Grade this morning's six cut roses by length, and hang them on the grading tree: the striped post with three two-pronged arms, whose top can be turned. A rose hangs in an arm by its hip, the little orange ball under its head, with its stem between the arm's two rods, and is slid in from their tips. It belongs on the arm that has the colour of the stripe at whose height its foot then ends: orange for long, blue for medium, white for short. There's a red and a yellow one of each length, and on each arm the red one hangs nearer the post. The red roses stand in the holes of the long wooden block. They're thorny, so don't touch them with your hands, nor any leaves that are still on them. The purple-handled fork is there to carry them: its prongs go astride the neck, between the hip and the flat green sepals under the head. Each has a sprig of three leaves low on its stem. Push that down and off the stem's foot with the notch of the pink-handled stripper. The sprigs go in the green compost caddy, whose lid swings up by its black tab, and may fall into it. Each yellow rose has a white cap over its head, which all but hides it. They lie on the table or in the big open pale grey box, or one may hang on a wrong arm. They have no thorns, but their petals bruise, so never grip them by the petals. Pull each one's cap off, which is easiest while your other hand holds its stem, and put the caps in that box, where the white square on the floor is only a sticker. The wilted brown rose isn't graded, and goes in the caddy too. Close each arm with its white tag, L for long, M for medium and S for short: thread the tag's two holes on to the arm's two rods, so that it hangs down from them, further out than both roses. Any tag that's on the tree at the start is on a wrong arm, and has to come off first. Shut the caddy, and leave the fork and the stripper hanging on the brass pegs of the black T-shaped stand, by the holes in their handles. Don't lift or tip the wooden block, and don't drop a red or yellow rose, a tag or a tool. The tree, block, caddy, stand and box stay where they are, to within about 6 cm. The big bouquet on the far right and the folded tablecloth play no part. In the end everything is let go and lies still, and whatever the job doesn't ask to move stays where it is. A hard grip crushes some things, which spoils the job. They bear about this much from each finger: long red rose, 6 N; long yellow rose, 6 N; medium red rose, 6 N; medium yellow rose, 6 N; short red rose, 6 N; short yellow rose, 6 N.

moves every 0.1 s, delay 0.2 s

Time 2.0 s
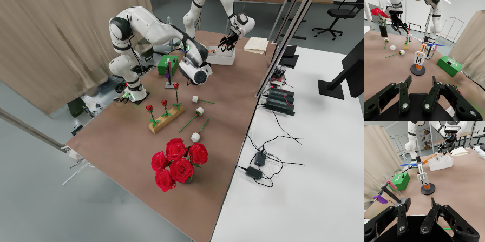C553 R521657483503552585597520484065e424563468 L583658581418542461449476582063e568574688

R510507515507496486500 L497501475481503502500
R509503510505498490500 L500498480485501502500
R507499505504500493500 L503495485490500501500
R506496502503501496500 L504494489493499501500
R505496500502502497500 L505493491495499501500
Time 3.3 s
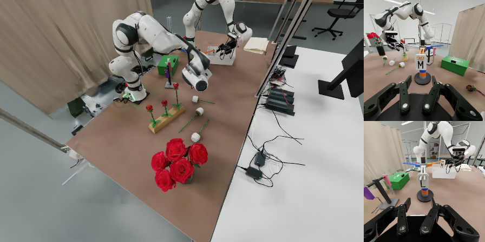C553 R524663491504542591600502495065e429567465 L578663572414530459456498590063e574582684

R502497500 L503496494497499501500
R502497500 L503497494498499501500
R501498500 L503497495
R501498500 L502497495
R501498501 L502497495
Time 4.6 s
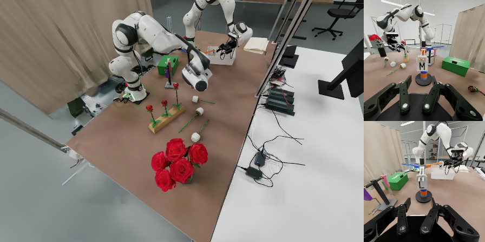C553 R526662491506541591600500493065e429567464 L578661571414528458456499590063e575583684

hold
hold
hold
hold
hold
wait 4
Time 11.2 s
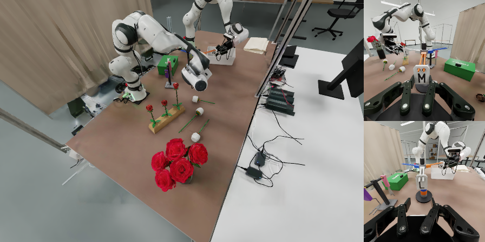C553 R525662491506541591600500493065e429567464 L568660565414528457455501589043e571580682

L523499513
L521498511500503501490
L514499508500503501490
L508500505500504501490
L504501504500504501490
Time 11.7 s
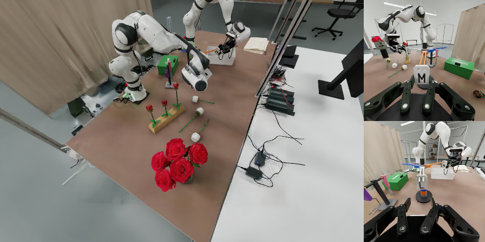C553 R525662491506541591600500493065e429567464 L574660568415528455453501588043e572580684

L503501503500504501490
L503501503500504501490
L503501503500504501490
L503501503500504501490
L503501503500504501490
L504502503500504501490
L504503501500503501490
L504503499
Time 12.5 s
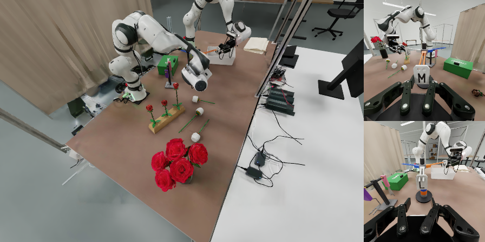C553 R525662491506541591600500493065e429567464 L575659570415528456455501589043e572580684

L502502498
L501502498
L500501498
hold
hold
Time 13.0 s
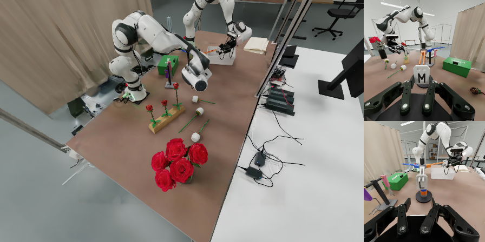C553 R525662491506541591600500493065e429567464 L576660570414528457456502590043e573581684

hold
hold
hold
hold
hold
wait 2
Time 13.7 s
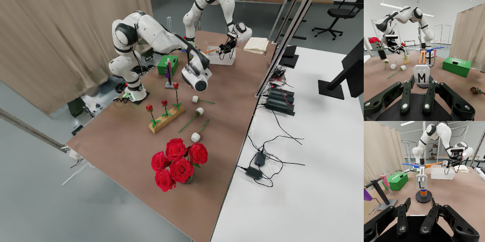C553 R525662491506541591600500493065e429567464 L576660569413527458457502590043e574582684

hold
hold
hold
hold
R500499505 L503503502502500498490
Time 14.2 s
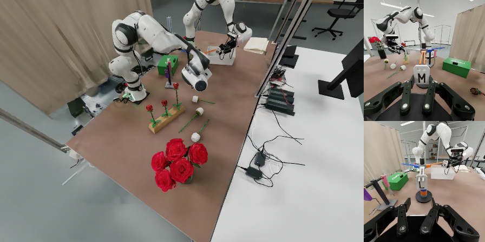C553 R525662491506541591600500493065e429567464 L576660569413527458456501590043e575583684

R501498511 L507506504503500495490
R502496523 L516513506507499489490
R502495533500499500500 L524520508511499482490
R501495535 L534530510516498473490
R499497533 L539535511519498465490
R497498526 L541537510521498460490
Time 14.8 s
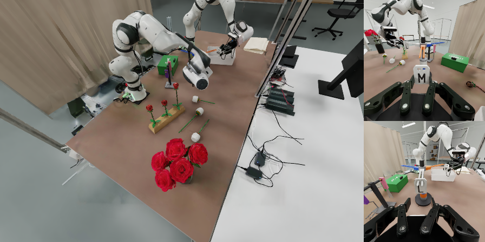C553 R527660497505539592600500495065e429567466 L581665572416539462458498591043e574582683

R495499520497501500500 L542537509522498458490
R494498515497502500500 L542537509522497457490
R493498512497502500500 L543539510521497457490
R493498508497502500500 L541542512521497458490
R493499505497502500500 L539543514520498459490
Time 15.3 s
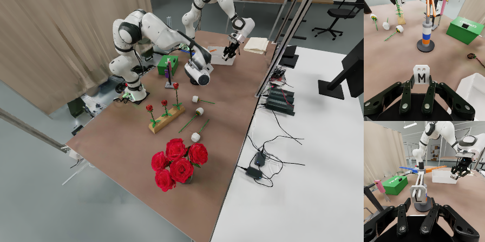C553 R528660506503539592600500496065e430566468 L598682575448583479454494589043e566578678

R493499503497502501500 L534540514518498461490
R494499502497502501500 L530538512517498463490
R494499502498502500500 L524534510514499468490
R494499502498502500500 L520532508512499472490
R494499502498502500500 L516528506508500479490
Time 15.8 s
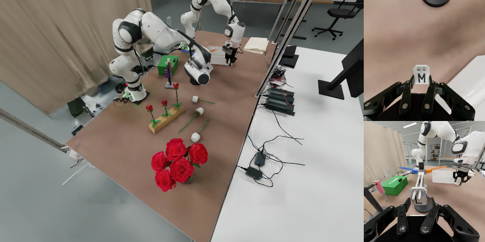C553 R528660507503539592600500496065e430566469 L612698579498600504448495586043e556579668

R494499501497502500500 L513524505506500484490
R494499501497502500500 L510526505503501490490
R494499501497502500500 L509529504501501494490
R493499502497502500500 L507528502500501497490
R493499502498502500500 L507526502
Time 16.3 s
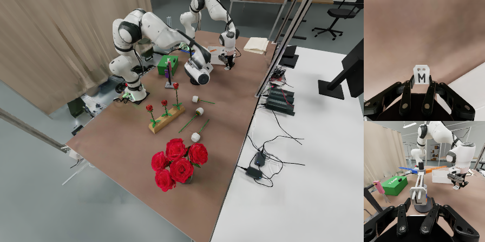C553 R528660507503539592600500496065e430566469 L615709580521597515447498585043e550584660

R493498502 L506519500
R495498501 L506513499
R496499501 L507506498499501497490
R496499500 L507501497499501497490
R500500500500500500500 L500500500500500500490
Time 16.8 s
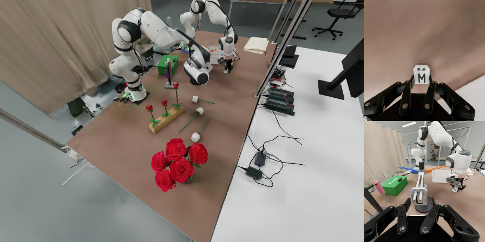C553 R528660508504540592600500496065e429565470 L615718581521596516447497585043e551588658

hold
hold
hold
hold
hold
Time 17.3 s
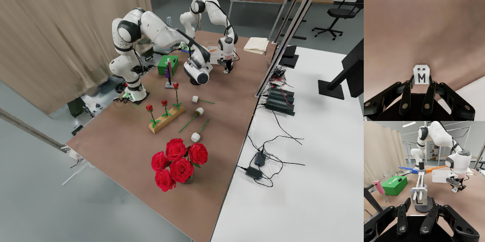C553 R528660508504540592600500496065e429565470 L615719581522596516447498585043e551589658

hold
hold
hold
hold
hold
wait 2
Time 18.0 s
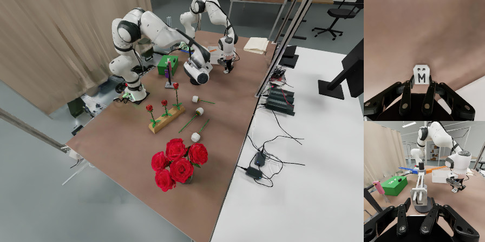C553 R528660508504540592600500495065e429565469 L616719581522596516446498584043e551589658

hold
R498501500 L499500500500500500516
R497501500499500500500 L499500500500500500516
R496501500 L499500500500500500516
R495500500498501500500 L499500500500500500511
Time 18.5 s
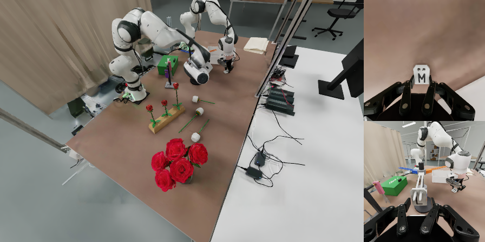C553 R528660508504540592600500495065e429565469 L616719581522596516446498584046e551589658

R495500500
R495499500
R495498500
R495498500
R495497500
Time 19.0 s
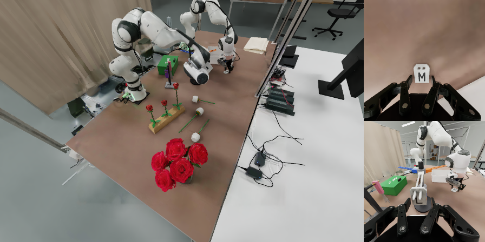C553 R528660508505540591600500495065e429565470 L616719581522596516446498584059e551589658

R496498500
R497498500
hold
hold
hold
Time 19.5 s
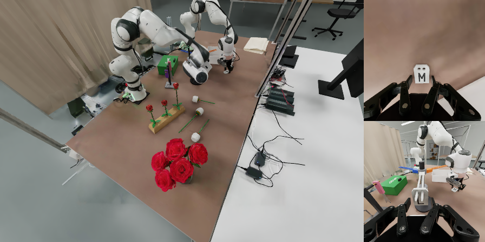C553 R527660508505541591600500494065e428564470 L615719581522596516446498584059e551589658

hold
R500500500500500500460 L501493501
R501500500500500500460 L501487501
R501500500500500500460 L500471500
R501500500500500500460 L500455500
